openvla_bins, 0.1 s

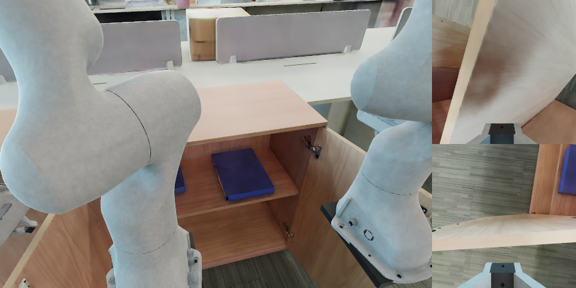R 523 -8 839, 3 81 58, -38 -53 76, 0. L -472 211 671, 55 38 74, -62 78 6, 0. Camera 941, 0 -80 -59

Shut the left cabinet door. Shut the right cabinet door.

130 142 138 130 127 128 0 128 128 128 128 128 128 0
